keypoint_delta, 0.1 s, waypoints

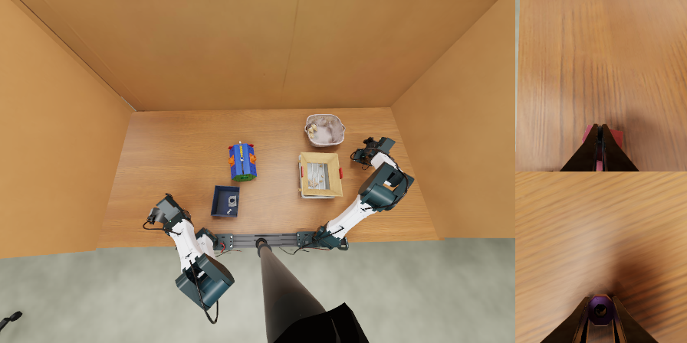R 559 881 415, 16 86 48, 94 2 -35, 19. L -409 843 65, -63 78 -3, 14 15 98, 4. Camera 896, 0 94 35, 100 0 0

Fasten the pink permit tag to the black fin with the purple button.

R486452496506495501470497515 L490488510516512487516512497
